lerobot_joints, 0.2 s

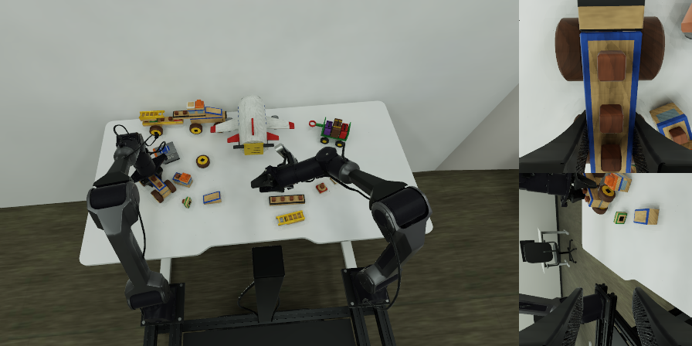R joints 21 99 -58 75 58 -30, 276 -4 197, -2 87 -49, 8 -49 -87, 43. L joints 7 118 -86 0 62 -35, 396 360 61, -2 -1 -100, 67 -74 0, 31. Camera -145 19 1007, 50 -3 -87, -7 -100 -1
{"right_j1.pos": 21.4, "right_j2.pos": 99.3, "right_j3.pos": -57.9, "right_j4.pos": 74.7, "right_j5.pos": 58.3, "right_j6.pos": -30.4, "right_grip.pos": 43, "left_j1.pos": 7.2, "left_j2.pos": 117.8, "left_j3.pos": -85.8, "left_j4.pos": 0.1, "left_j5.pos": 61.7, "left_j6.pos": -34.7, "left_grip.pos": 31}

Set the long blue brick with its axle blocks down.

{"right_j1.pos": 21.4, "right_j2.pos": 99.3, "right_j3.pos": -57.9, "right_j4.pos": 74.7, "right_j5.pos": 58.3, "right_j6.pos": -30.4, "right_grip.pos": 43, "left_j1.pos": 7.2, "left_j2.pos": 117.0, "left_j3.pos": -85.4, "left_j4.pos": 0.5, "left_j5.pos": 60.8, "left_j6.pos": -34.5, "left_grip.pos": 0}
